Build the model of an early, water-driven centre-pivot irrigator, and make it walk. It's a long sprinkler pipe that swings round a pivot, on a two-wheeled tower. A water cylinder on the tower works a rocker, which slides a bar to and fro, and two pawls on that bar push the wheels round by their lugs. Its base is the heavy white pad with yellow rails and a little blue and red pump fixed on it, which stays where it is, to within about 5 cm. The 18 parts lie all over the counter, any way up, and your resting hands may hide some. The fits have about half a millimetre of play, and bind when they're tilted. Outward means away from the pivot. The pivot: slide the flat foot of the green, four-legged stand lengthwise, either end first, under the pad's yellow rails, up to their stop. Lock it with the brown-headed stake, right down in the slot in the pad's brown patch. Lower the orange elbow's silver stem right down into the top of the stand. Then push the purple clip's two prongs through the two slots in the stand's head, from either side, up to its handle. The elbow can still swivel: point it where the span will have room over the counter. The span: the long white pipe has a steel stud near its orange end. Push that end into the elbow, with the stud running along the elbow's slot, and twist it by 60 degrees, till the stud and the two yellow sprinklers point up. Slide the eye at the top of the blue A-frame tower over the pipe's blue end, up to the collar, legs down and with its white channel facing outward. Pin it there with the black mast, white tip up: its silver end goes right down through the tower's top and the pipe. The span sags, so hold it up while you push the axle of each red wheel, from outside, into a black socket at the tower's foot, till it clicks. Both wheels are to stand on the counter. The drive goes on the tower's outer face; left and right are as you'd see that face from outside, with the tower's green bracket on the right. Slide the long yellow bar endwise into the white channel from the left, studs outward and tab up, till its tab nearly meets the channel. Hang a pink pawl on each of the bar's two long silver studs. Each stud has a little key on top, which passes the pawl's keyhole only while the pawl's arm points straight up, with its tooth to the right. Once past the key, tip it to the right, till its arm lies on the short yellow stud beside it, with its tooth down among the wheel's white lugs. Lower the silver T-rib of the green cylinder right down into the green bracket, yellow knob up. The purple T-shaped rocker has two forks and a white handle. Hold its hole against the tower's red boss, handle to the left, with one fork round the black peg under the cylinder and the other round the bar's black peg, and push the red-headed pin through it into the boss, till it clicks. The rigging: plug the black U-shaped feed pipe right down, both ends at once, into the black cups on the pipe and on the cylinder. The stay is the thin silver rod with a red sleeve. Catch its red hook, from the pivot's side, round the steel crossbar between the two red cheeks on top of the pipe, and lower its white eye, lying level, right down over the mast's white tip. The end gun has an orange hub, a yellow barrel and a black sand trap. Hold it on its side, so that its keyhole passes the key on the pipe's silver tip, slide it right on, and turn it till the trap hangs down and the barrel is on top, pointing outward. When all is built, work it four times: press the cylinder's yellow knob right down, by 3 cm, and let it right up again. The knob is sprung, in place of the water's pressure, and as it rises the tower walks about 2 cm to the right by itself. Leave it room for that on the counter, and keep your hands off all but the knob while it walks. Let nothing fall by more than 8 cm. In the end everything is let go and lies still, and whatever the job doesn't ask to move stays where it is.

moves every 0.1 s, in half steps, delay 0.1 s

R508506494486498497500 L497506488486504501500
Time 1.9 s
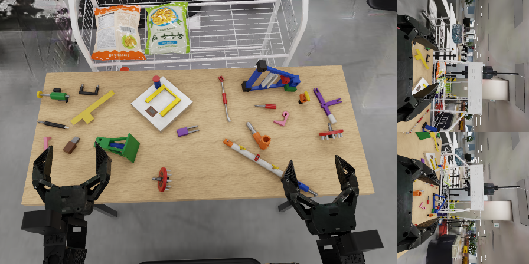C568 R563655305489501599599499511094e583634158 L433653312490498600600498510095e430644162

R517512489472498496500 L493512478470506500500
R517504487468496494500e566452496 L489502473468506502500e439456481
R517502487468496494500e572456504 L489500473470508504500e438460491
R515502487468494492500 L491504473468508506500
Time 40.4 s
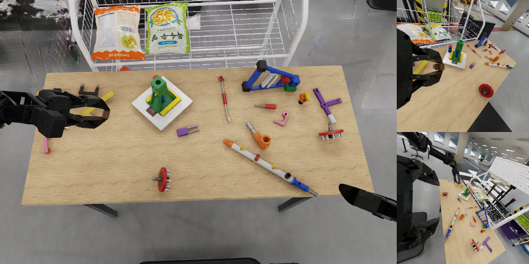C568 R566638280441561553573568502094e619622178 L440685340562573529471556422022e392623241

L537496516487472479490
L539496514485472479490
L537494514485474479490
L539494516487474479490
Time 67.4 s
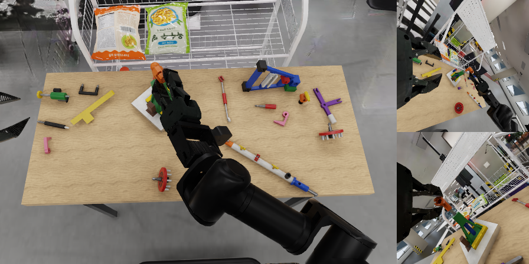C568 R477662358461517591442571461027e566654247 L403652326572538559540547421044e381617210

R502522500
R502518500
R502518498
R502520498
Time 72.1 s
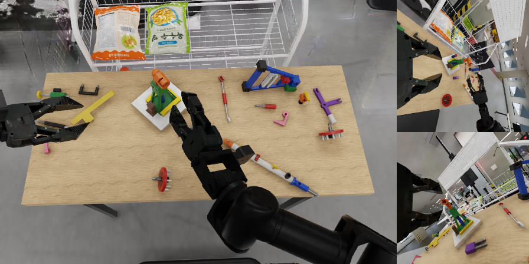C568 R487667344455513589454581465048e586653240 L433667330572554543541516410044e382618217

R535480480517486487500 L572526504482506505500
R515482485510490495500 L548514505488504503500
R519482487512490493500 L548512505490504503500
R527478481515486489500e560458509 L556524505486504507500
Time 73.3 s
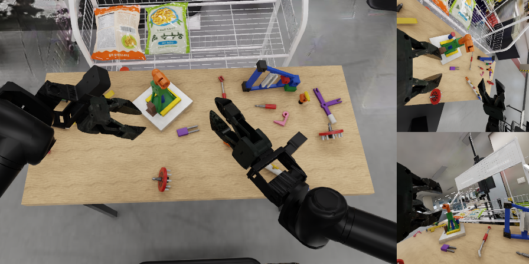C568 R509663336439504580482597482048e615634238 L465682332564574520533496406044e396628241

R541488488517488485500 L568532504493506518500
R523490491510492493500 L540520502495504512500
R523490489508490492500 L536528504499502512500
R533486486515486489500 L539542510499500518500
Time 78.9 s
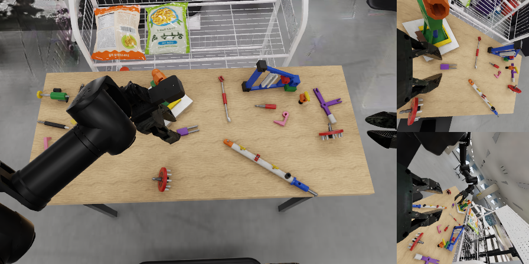C568 R592650315407530522535548580048e635592226 L486701336543589514530500405044e417633259

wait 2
L510518503
L518536503500498502500
L520540499
L516534499
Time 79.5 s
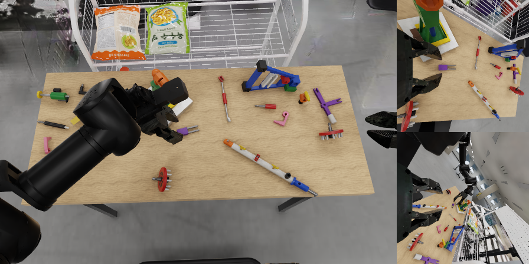C568 R592650315407530522535548580048e635592226 L488705337542590515531501405044e419634259

L510528503
L510524501
L506514500500500500460
L504506498500500500460
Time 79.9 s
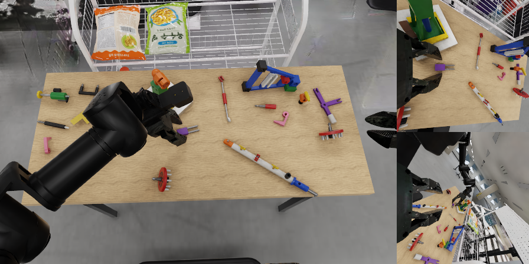C568 R592650315407530523535548580048e635592226 L490710337542590515531501405039e422636259

L502504496498500500467
L502502496498500500480
L502502496498500500480
L502502498500500500480
L502494498
L502484498
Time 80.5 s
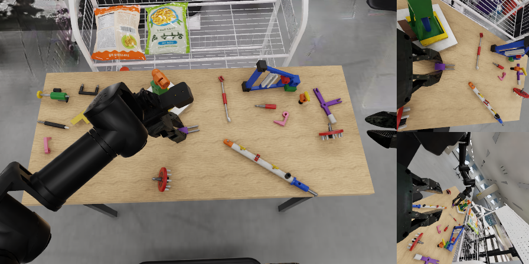C568 R592650315407530523535548580048e635592226 L490710337542590515531501405021e422636259

L500470498
L500460500
L502472502
L504490500
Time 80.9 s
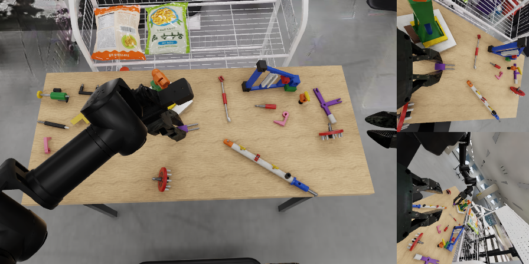C568 R592650315407530523535548580048e635592226 L490705337541590515531501405021e421634260

hold
hold
L500468498500492498490
L498436500500486496490
L468424506506478492490
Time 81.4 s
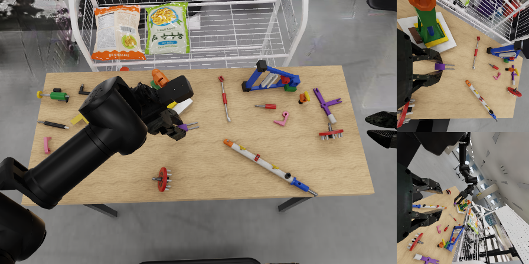C568 R592650315407530523535548580048e635592226 L490700336541590516535501406021e420634259

L436432506508472492490
L424458500504474494490
L436472500502478494490
L436482500500478496490
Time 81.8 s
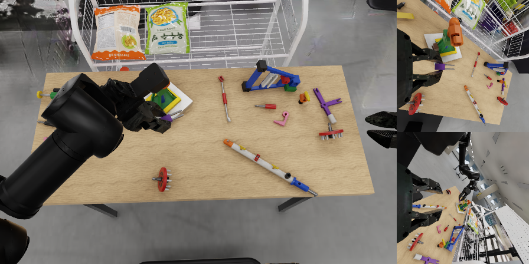C568 R592650315407530523535548580048e635592226 L479689337542587526549503413021e413634255

L434482502502480498490
L432484504502480500490
L434486504500478500490
L466492502500488500490
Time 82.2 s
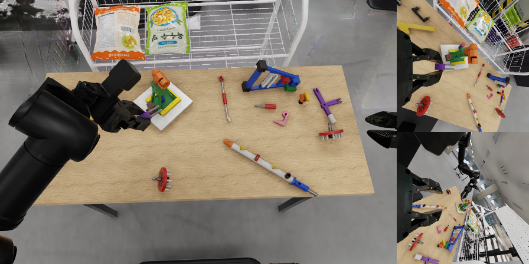C568 R592650315407530523535548580048e635592226 L463686338537587534564503423021e408635249

L481492517500488500490
L484492531498482502490
L484488537498482502490
L493492520500490500490
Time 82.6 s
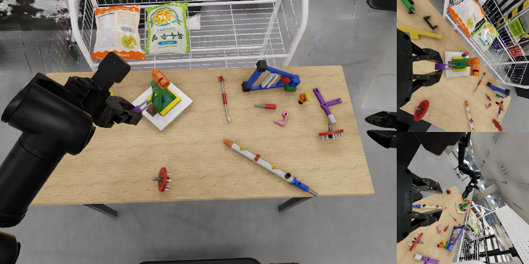C568 R592650315407530523535548580048e635592226 L459684342532587537572503430021e410635250

L503498514
L513502515500496500490
L513500515
L511500511e509492517
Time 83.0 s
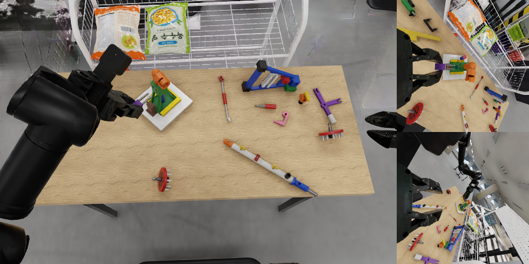C568 R592650315407530523535548580048e635592226 L459683345530587539574503433021e413635253

L509502511498498502490
L509500511
L513502511500498500490
L508502508
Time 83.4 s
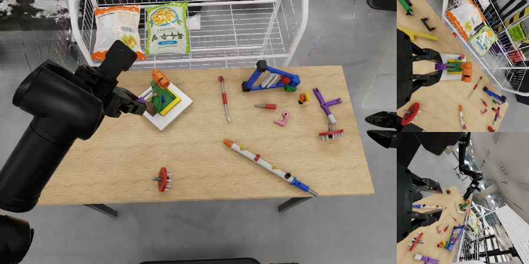C568 R592650315407530523535548580048e635592226 L461683348529587538575504434021e415634256

L504502502
hold
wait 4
L498494502494498504490
L496488504490496507490
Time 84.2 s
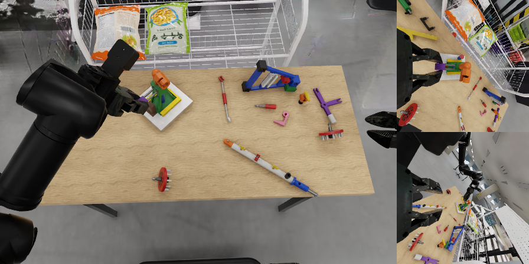C568 R592650315407530523535548580048e635592226 L462683348529588538576503435021e416634257

L500490504494498504490
L487494509
L502504502
L506502502
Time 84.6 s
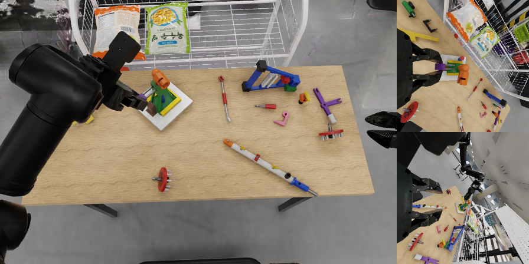C568 R592650315407530523535548580048e635592226 L461682349526590535577503436021e415628261

L506502502
L506502504
L506502504e496486508
L508502506e495484510
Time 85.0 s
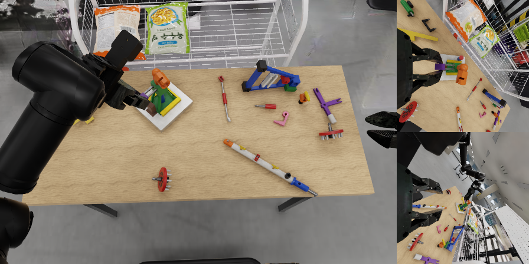C568 R592650315407530523535548580048e635592226 L463682350526590535577502436021e416628262

L502502506
L506502506
L508502508
L500500500
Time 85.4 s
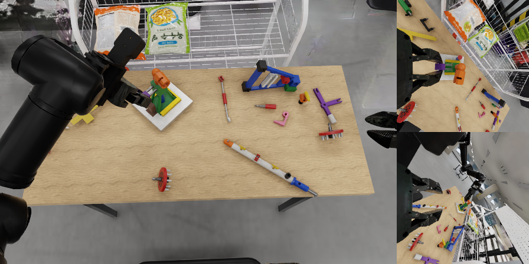C568 R592650315407530523535548580048e635592226 L464682351526590535577502436022e416626264

L500500500
hold
hold
hold
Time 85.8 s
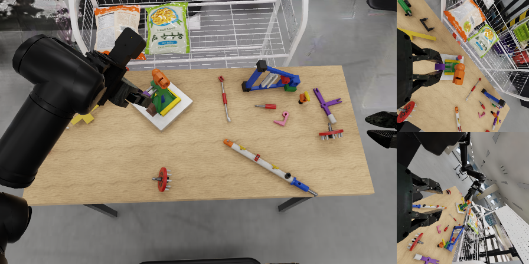C568 R592650315407530523535548580048e635592226 L464682352526590535577502436022e416625264

L502500502
L504500504
L506500506
L500500500
L500500500
hold
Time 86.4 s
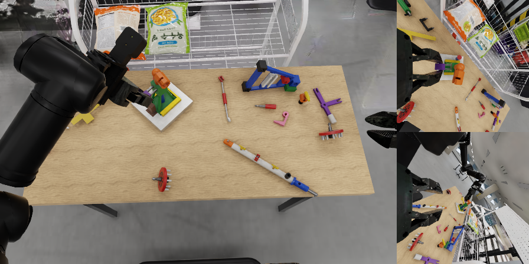C568 R592650315407530523535548580048e635592226 L464682352526590535577502436022e417625265

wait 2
L502500502
L504500504
L506500506
L500500500
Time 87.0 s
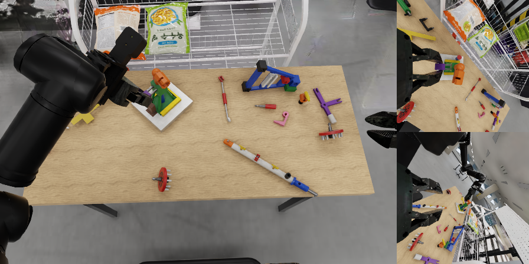C568 R592650315407530523535548580048e635592226 L464682352526590535577502436021e417625265

L500500500
hold
hold
hold
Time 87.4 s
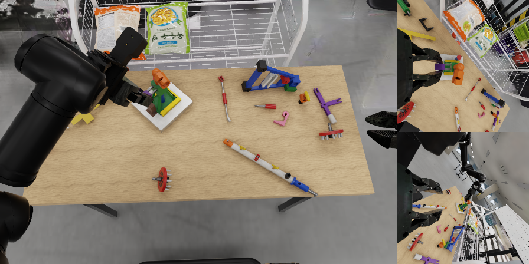C568 R592650315407530523535548580048e635592226 L465682352526590535577502436021e417625265

L498500498
L496500496
L496500496
L494500496
L496500496
L496500498e494492502
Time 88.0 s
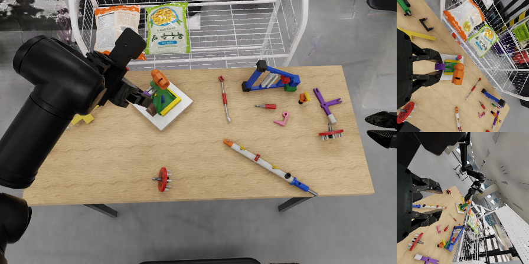C568 R592650315407530523535548580048e635592226 L464682352526590535577503436021e416626264

L496500498e494490502
L496500498
hold
hold
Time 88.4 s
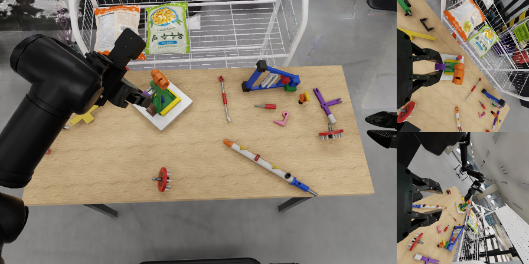C568 R592650315407530523535548580048e635592226 L464682351526590535577503436021e415625264

R502500502502512492500
R502502502505526486500
R496502494504528496500
R490504491502528506500
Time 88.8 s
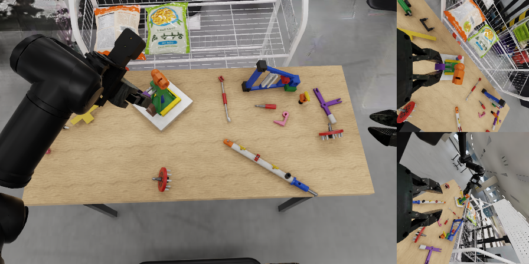C568 R593649317413534536548543576048e636586220 L464682351526590535577503436021e415625264

R494506492501522518500
R494504494504514528500
R496510494501508516500
R500510496
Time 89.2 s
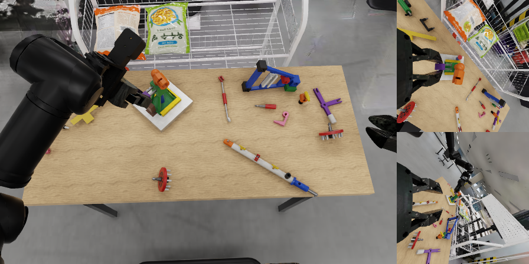C568 R592649316416522549553549570048e637583216 L464682351526590535577503436021e415625264

hold
hold
hold
L502502504494502502490
L504502506490504505490
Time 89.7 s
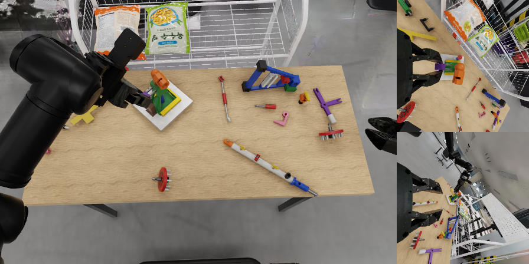C568 R592650316416522550553549569048e637583216 L464682351526590534577502436021e415624264

L506504508494502504490
L500500500
L500500500
hold
